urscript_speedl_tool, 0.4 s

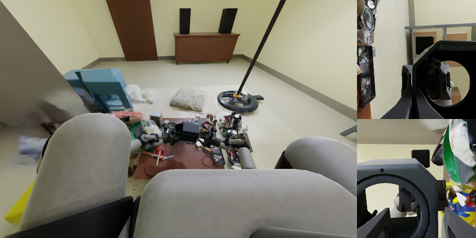R 125 538 375, -93 -9 36, -8 100 2, 46. L 25 544 385, 94 10 34, 13 -99 -6, 3. Base. Camera 737, 0 72 70, 100 0 0

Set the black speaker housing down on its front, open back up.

speedl(in_tool([0.018, 0.036, -0.044, -0.53, -0.08, -0.31]), a=5) # right
rq_move(94) # right
speedl(in_tool([0.005, -0.031, -0.007, 0.36, -0.23, 0.39]), a=5) # left
rq_move(255) # left
set_base([0.000, 0.000, 0.000])
